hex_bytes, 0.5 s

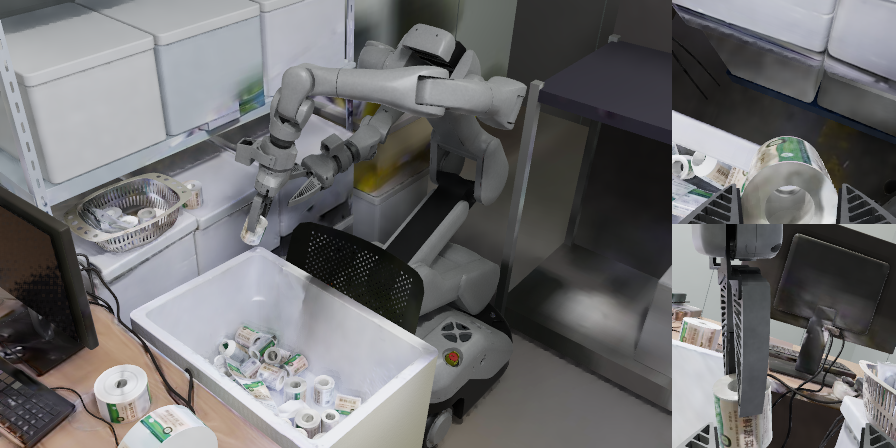R -144 994 1602, -70 6 -72, -70 -29 65, 77. L -195 1007 1486, -29 96 7, 34 4 94, 53. Camera 1381, 0 56 83, 100 0 0

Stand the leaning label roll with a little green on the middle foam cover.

80C80F7FB8287CF7FB5C8912A586EC8A77D6AB49B4
